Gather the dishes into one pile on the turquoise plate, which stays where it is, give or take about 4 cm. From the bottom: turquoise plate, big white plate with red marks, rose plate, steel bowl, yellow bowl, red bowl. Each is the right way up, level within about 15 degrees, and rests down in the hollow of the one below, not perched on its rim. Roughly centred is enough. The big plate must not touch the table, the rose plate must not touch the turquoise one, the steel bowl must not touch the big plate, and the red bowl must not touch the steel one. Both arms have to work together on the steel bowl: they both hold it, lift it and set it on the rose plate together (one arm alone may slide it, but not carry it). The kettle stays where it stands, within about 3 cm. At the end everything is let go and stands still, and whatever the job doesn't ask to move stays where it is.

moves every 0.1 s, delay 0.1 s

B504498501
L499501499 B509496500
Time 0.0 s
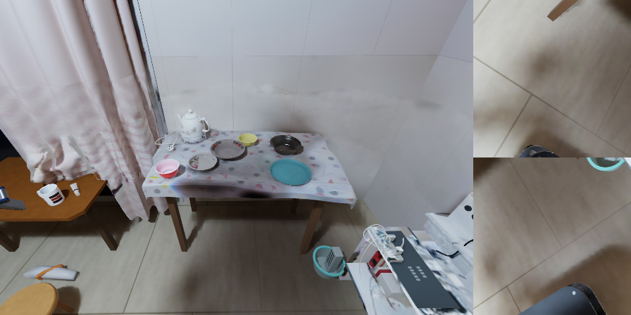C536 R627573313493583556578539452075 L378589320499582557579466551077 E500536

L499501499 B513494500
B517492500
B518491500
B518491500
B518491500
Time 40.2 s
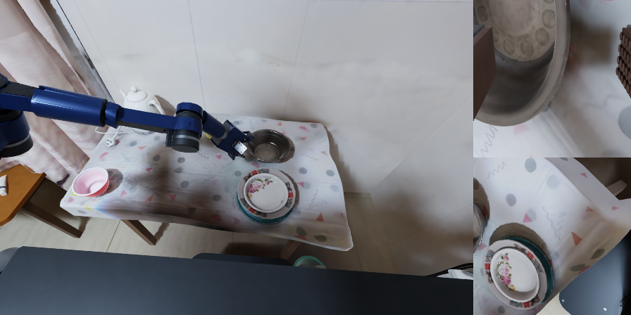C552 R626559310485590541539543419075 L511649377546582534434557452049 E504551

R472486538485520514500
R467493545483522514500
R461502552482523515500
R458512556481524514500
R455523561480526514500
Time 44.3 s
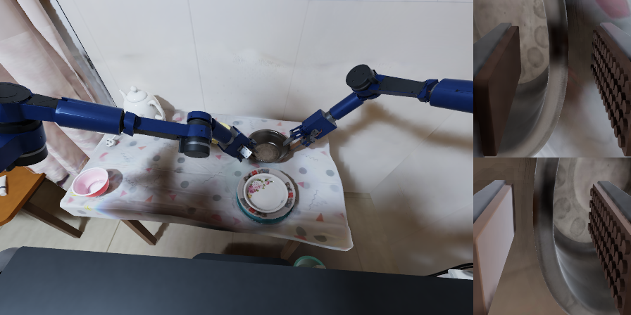C552 R551657389442582504419442506030 L516657379546582534434557451030 E504551

R498502500 L501502501
R498502500 L501502501
R499502499 L501502501
R499502500 L501502500
R499502500 L501502500
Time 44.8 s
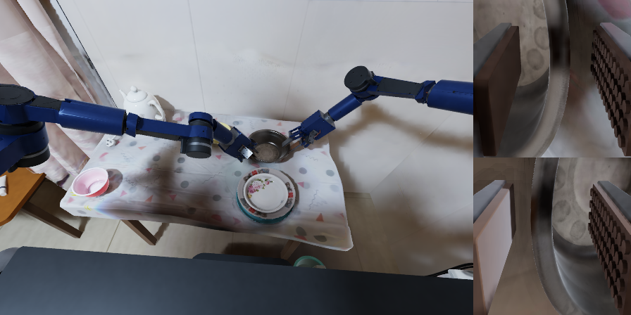C552 R550658389442581504419442506030 L517658380546582534434557451030 E504551

R498502500 L501502501
R498502500 L501502501
R498502500 L502502500
R499502500 L501502500
R499502500 L501502501
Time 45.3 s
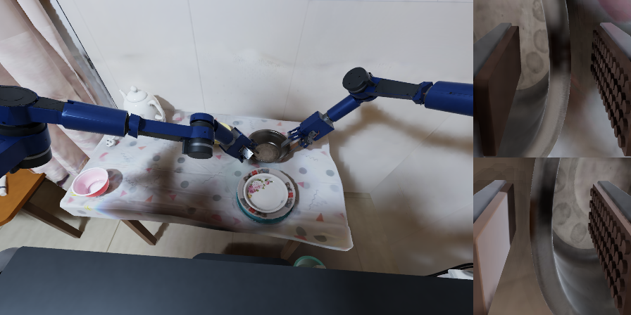C552 R550659389442581504419442506030 L517659380546582534434557451030 E504551

R499502500 L501502501
R499501500500500500494 L501501500500500500494
R499500500500500500494 L500500500500500500494
R500500500500500500488 L500500500500500500488
R500500500500500500488 L500500500500500500488
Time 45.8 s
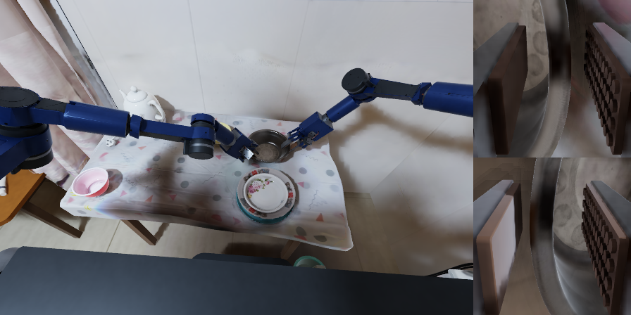C552 R549659389442581504419442506023 L518660380546582534434557451023 E504551

R500500500500500500489 L500500500500500500489
R500500500500500500492 L500500500500500500492
R500500500500500500493 L500500500500500500494
R500500500500500500495 L500500500500500500495
R500500500500500500495 L500500500500500500495
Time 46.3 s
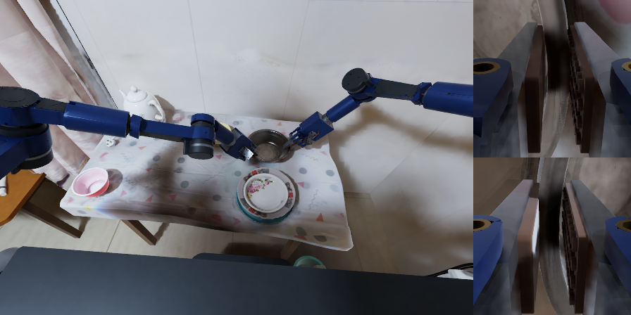C552 R550659390442582504419442506008 L517660380546582534434557451009 E504551

R500500500500500500495 L500500500500500500495
R500500500500500500504 L500500500500500500504
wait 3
R500495500 L500495500
R500490499 L500490500
R500488497 L500488498
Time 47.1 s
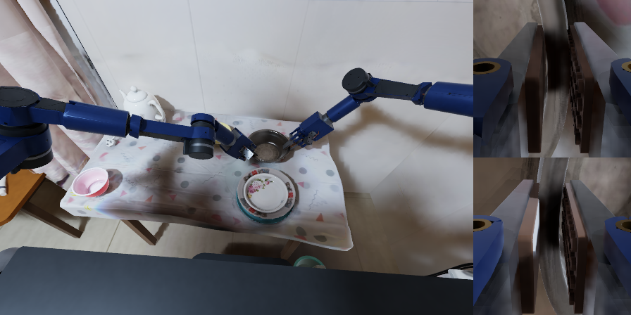C552 R550659389442582504419442506008 L518659380546582534434557451009 E504551

R500487497 L499488496
R500488496 L499488495
R500488495 L499488495
R500488495 L500488495
R500488495 L499488495
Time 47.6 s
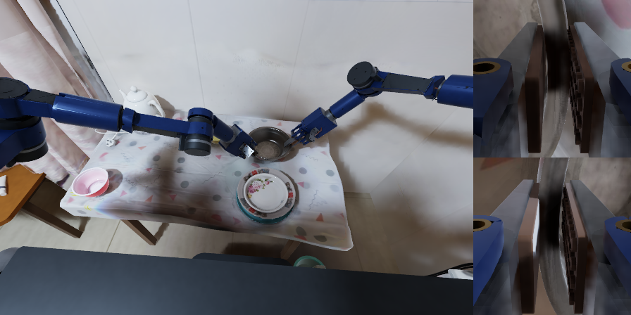C552 R549652387443582504418442506008 L517653377546582534434557451009 E504551

R499488494 L499488494
R500489493 L499488493
R499490491 L499490491
R499492491 L499492491
R499494489 L498494490
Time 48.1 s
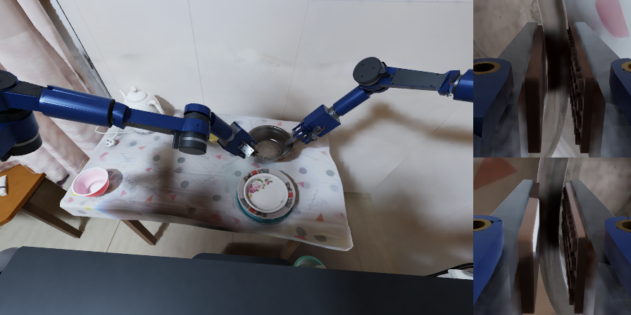C552 R549647382443582504418442506008 L517647373546582533434557451009 E504551

R499495488 L498496488
R499497488 L499498487
R499499488 L499499487
R499500487 L498500487
R499500487 L498500487
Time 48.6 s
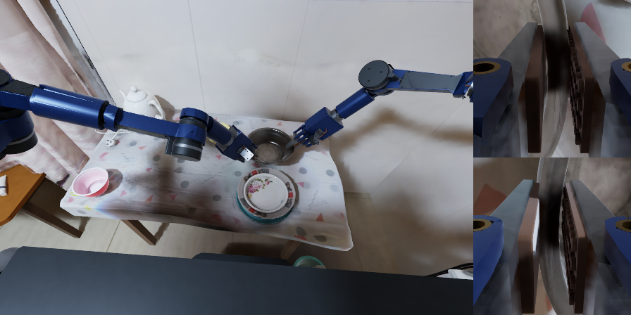C552 R548645376443582504418442505008 L516645367546582534434557451009 E504551

R499500487 L498500487
R499500488 L499500488
R500500488 L499500488
R499500487 L498500487
R499500487 L498500487
